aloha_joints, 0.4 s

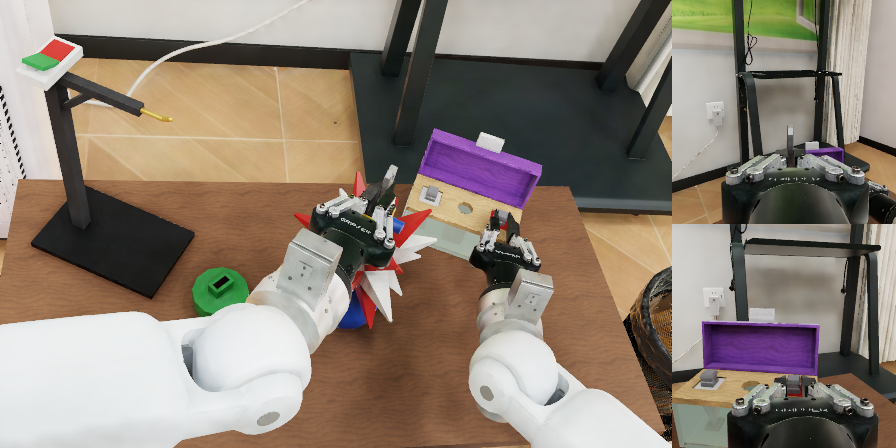R joints -63 68 -3 90 29 2 48, 589 -255 356, 93 -31 -20, -32 -95 0, 17. L joints 10 -38 65 -122 -60 -7 -40, 498 -25 534, 81 -57 -17, -57 -82 1, 7. Camera 3 199 1130, 58 -21 -79, -13 -98 16
[0.172, -0.664, 1.131, -2.121, -1.052, -0.121, -0.696, 0.07, -1.094, 1.190, -0.054, 1.566, 0.499, 0.036, 0.833, 0.17]

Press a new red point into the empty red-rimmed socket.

[0.175, -0.663, 1.133, -2.116, -1.057, -0.115, -0.700, 0.00, -1.096, 1.170, -0.039, 1.661, 0.516, -0.043, 0.860, 0.13]
